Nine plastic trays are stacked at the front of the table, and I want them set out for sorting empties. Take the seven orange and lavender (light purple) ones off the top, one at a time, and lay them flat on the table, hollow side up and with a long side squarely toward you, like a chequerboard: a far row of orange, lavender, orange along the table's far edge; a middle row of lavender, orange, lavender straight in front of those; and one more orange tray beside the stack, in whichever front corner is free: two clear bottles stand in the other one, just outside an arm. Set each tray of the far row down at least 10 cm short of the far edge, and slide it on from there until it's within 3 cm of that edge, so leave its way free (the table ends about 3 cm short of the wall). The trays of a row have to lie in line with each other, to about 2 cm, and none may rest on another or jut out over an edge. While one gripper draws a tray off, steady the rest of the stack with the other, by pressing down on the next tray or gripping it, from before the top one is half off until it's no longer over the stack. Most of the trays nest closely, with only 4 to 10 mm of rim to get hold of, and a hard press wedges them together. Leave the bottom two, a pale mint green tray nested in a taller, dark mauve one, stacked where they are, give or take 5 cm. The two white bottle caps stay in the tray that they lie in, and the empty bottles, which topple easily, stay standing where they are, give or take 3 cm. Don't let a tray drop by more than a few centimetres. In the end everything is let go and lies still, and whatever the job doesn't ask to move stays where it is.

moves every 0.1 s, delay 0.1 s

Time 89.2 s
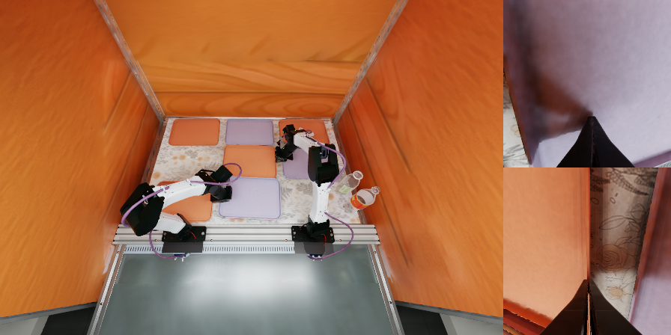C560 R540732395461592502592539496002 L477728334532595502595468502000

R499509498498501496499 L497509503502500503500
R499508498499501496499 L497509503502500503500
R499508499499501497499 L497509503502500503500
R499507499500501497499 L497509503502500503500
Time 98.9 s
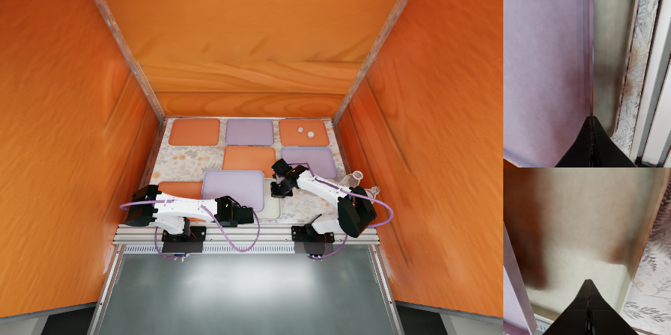C560 R531725337469595500595531500000 L482718315502593538499538407002

R498522504504504499500 L495499499500502502500
R501517504505503499500 L495499499500502502500
R504512503504503498500 L496499499
R505509503504502498500 L497499499
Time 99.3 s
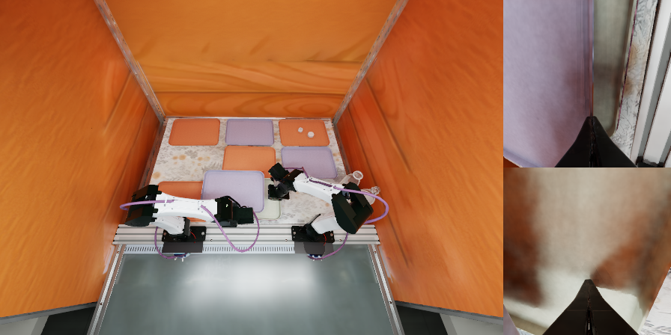C560 R529729337468595502595532498000 L481718315501593538497538407002

R506507503503502497500 L498499500
R507507502503501497500
R507507501502501497500
R507507500502501497500
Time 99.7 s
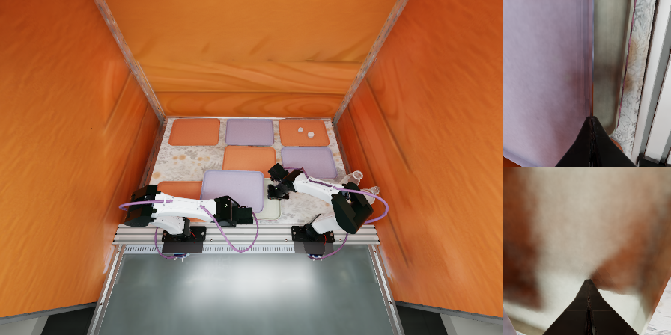C560 R529729337469595503595531498000 L480717314501593538496538407002

R506506500
R505506500
R505505500
R505505500
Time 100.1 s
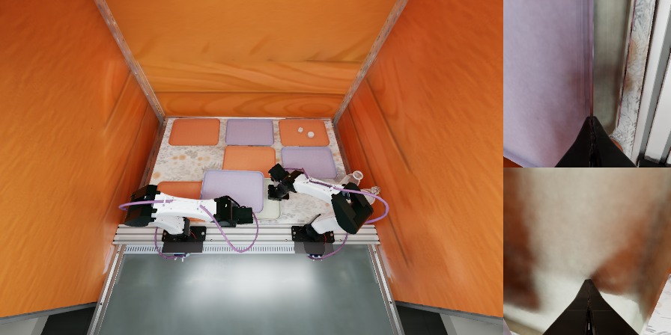C560 R529730337469595504595531498000 L480717314501593538496538407002

R505505500 L495500507
R505505500 L489499514
R505505500 L480499526
R505505500 L477498534499500499500
R505505500 L475498539
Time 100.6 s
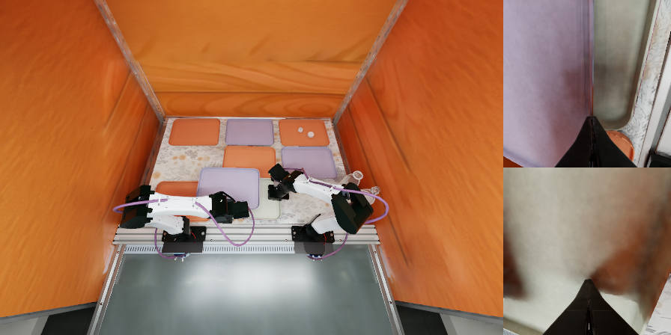C560 R529730337469595504595531498000 L472717322498593538499538407002

R505505500 L476498541499503498500
R505505500 L478499542499505497500
R505505500 L480499544499506496500
R505505500 L481498547499507495500
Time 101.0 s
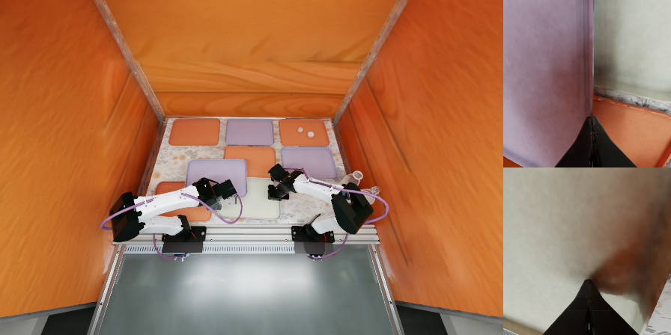C560 R529730337469595504595531498000 L458717335493593536503536407002

R505505500 L482498551500508494500
R505505500 L480498555501509493500
R505505500 L478498558502510493500
R505505500 L474503556503510493500
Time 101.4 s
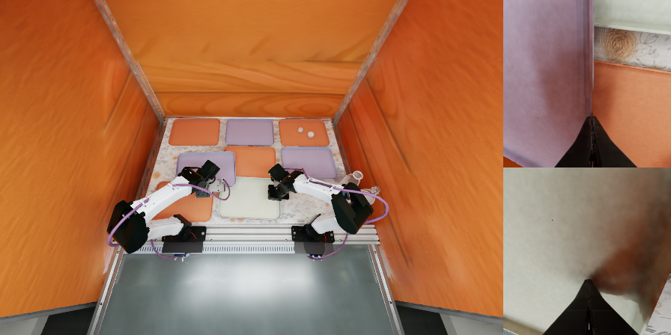C560 R529730337469595504595531498000 L443718348491595531507532405002

R505505500 L472506555504511493500
R505505500 L472507549507511492500
R505505500 L472509544509511492500
R505505500 L473510537509511494500
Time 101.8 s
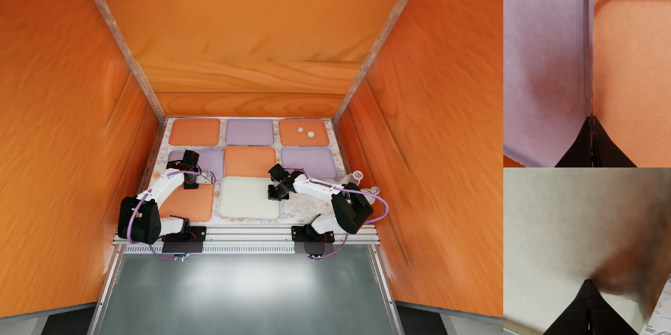C560 R529730337469595504595531498000 L427722358492596528507528404002

R505505500 L475514531508510494500
R505505500 L484517528507509494500
R505505500 L490519527507508494500
R505492500501500498514 L500519525508508494500
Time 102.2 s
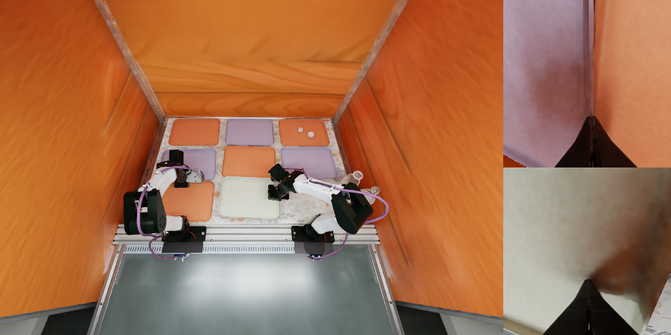C560 R529730337469595504595531498000 L418728360493596527505527404002

R506479501501500498506 L505519522507507494500
R516457507503501495536 L508517517506505495500
R525436513504501494531 L508516514504504495500
R537425519507500493540 L508511511503503495500
